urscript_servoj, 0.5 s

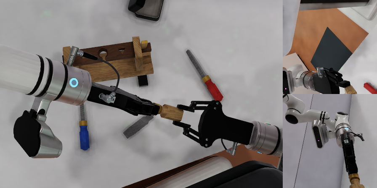R joints -3 100 -164 -55 -157 80 168, 218 -60 205, 60 78 18, 77 -63 14, 25. L joints -60 -87 121 64 -119 -84 -162, 252 -9 248, -40 -65 -64, 62 32 -71, 18. Camera 163 46 923, 17 -7 -98, -41 -91 0
servoj([-0.0505, 1.7400, -2.8656, -0.9555, -2.7370, 1.4006, 2.9383]) # right
rq_move(157) # right
servoj([-1.0431, -1.5240, 2.1205, 1.1225, -2.0741, -1.4606, -2.8306]) # left
rq_move(182) # left

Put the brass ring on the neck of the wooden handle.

servoj([-0.0668, 1.7086, -2.8536, -1.0219, -2.7297, 1.3487, 2.9033]) # right
rq_move(255) # right
servoj([-1.0418, -1.5319, 2.1248, 1.1248, -2.0673, -1.4509, -2.8329]) # left
rq_move(131) # left
